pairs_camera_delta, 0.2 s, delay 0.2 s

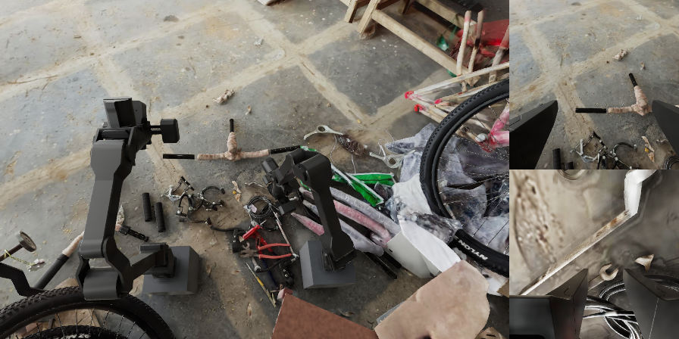R 97 130 1160, 0 46 89, 42 81 -41, 32. L -298 -126 776, -5 -39 92, 100 -4 3, 86. Camera 1119, 1 -46 -89

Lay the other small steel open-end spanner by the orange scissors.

R: position x=-1 y=+2 z=+7 rotation rx=+0.0 ry=+0.0 rz=+0.1 grip=-1 | L: position x=+0 y=+0 z=+0
